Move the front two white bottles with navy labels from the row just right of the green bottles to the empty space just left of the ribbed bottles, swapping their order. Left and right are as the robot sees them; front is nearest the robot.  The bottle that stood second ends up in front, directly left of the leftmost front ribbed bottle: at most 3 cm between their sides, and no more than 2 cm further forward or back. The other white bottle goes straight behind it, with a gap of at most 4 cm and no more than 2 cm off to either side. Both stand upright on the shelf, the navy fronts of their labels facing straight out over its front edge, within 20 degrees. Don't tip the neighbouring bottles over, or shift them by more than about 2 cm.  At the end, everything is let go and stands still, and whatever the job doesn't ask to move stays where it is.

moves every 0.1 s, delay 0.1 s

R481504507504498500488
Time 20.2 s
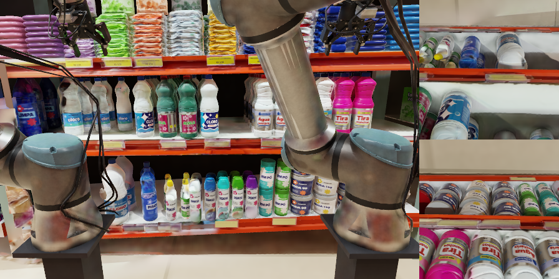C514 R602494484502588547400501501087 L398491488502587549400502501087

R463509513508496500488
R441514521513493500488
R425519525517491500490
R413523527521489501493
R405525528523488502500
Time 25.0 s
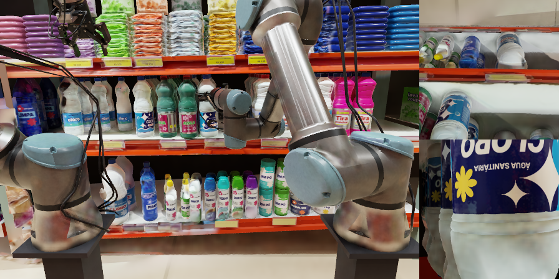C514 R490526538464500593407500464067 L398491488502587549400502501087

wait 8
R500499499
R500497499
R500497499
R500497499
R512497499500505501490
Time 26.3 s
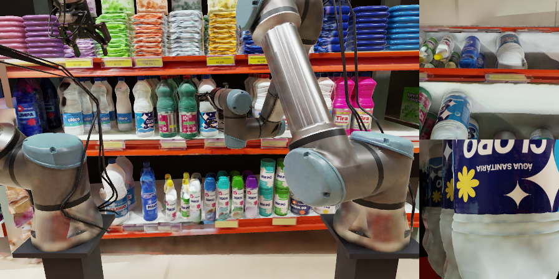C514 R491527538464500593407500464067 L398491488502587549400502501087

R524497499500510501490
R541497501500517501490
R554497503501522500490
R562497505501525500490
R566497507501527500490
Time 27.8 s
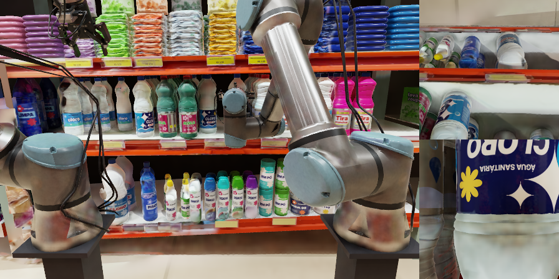C514 R524526544512500599401500512066 L398491488502587549400502501087

R501498500
hold
hold
hold
hold
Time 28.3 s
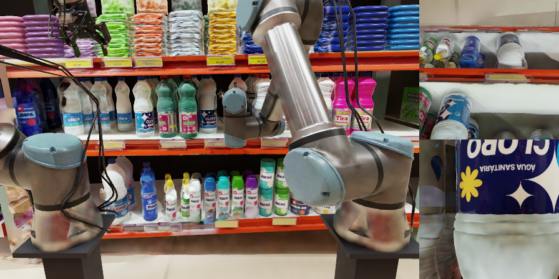C514 R524526544512500599401500512066 L398491488502587549400502501087

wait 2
R501499511499500500490
R502498522498500500490
R503498535497500501490
R504499544497500501490
R505500548497500501490
R505501549
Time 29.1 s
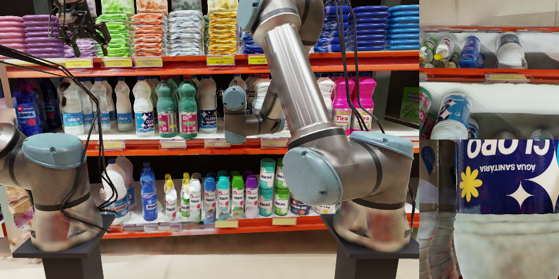C514 R525525551512501599401499512066 L398491488502587549400502501087

R505501545
R505501541
R504504530
R503506520
R502507511
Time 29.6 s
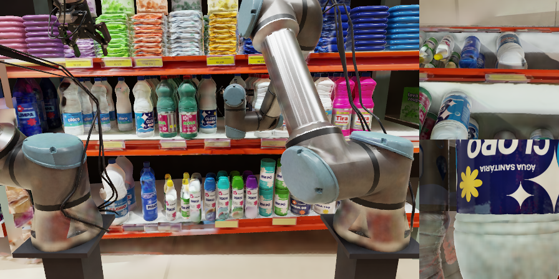C514 R526525564512503599401499512066 L398491488502587549400502501087

R501507506
R501505503499500501514
R500503501499500501512
R500502500500500501512
R500502500500500500512
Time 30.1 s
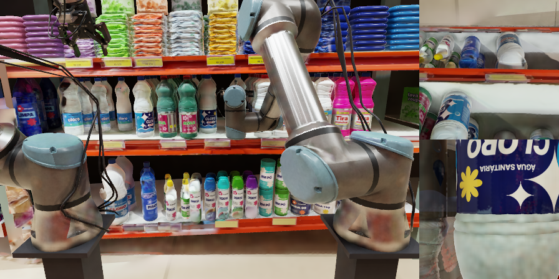C514 R526527566512503599401499512066 L398491488502587549400502501087

R500501500500500500512
hold
R500502500
R500502500
R500502500
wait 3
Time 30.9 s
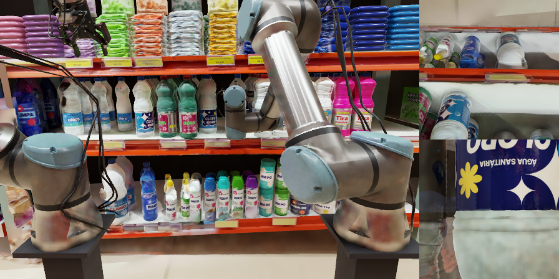C514 R526527566512503599401498512078 L398491488502587549400502501087

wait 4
R498500488
R496500477501500499500
R493500461502499499500
R489498449503498499500
R482498441503492499500
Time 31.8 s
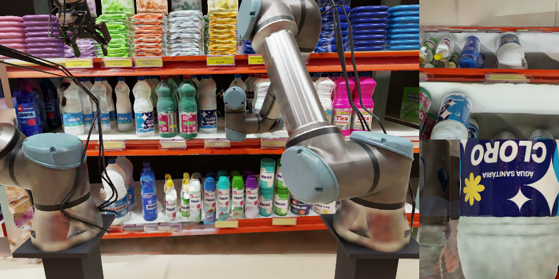C514 R526528561512503599401499512078 L398491488502587549400502501087

R476498436503487499500
R469498443502479499500
R464498451502474499500
R462498463501470500500
R462498473501468500500
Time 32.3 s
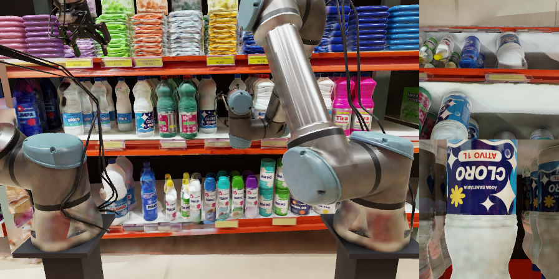C514 R519528544497501600400500497078 L398491488502587549400502501087

R461498482501467500500
R461498489501467500500
R461498495500467500500
R462498501500467500500
R472498502500475500500
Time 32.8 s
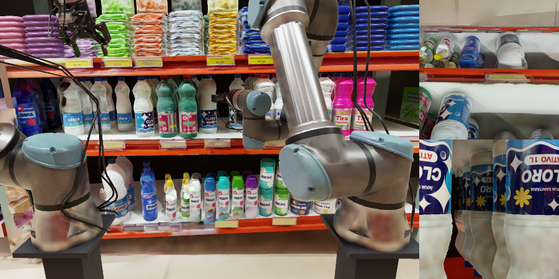C514 R507528539463501593407500463078 L398491488502587549400502501087

R481498502500483500500
R490499501500490500500
R495500501500495500500
R498500501
R499500501
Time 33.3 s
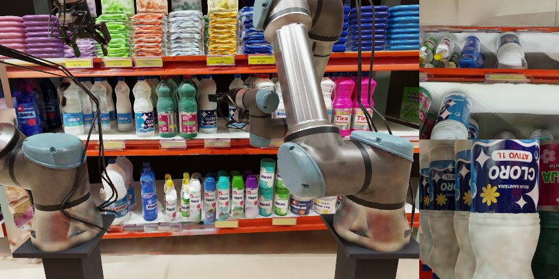C514 R501528539447501585415500447078 L398491488502587549400502501087

hold
hold
hold
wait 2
R493500512
R485500524
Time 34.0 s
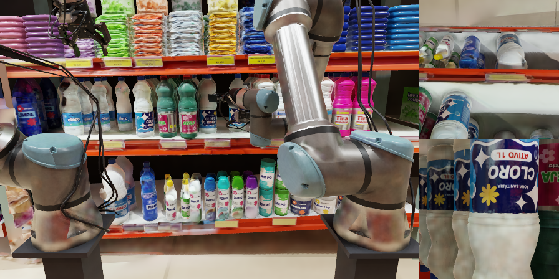C514 R501527540447500585415500447078 L398491488502587549400502501087

R478500535
R474500541
R474500541
R475500539
R478500534
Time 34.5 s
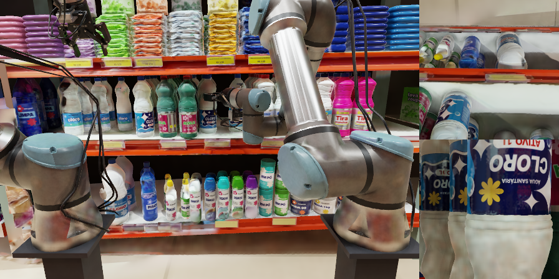C514 R495528550447500585415500447078 L398491488502587549400502501087

R481500529
R486500520
R491500513
R494500507500500500460
R497500503500500500460
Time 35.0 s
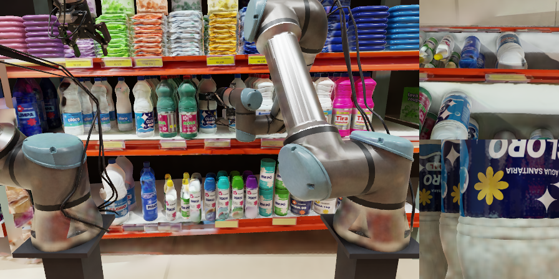C514 R490527557447500585415500447078 L398491488502587549400502501087

R498500501500500500460
hold
R499500500500500500460
R499500500500500500460
R499500499500500500460
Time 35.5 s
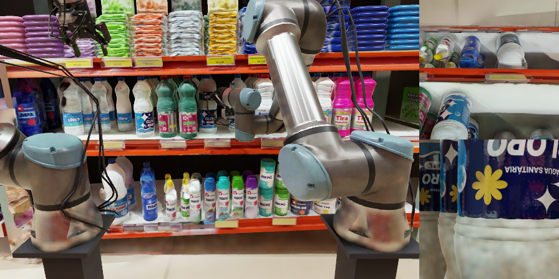C514 R490527558447500585415500447065 L398491488502587549400502501087

R499500499500500500460
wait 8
R500496500
R500492500
R510493493500504500490
R519493486500509500490
R533493478501516500490
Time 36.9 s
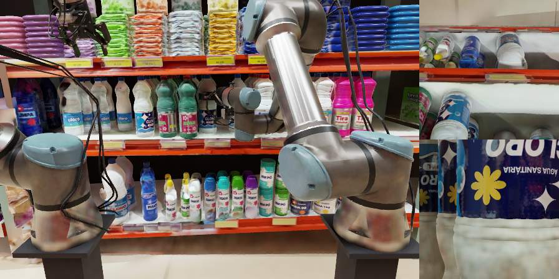C514 R490527557448501585415500448065 L398491488502587549400502501087

R543493472501521500490
R552494469501525500490
R559494468500527500490
R563494471500528500490
R564495474499528500490
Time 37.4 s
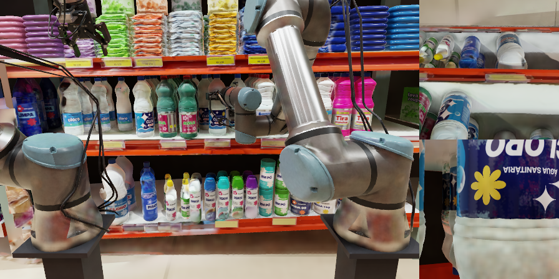C514 R502527550467502594406500467065 L398491488502587549400502501087

R561495479499526500490
R558495483499523500490
R551495487499520500490
R546495490499518500490
R533496494499513500490
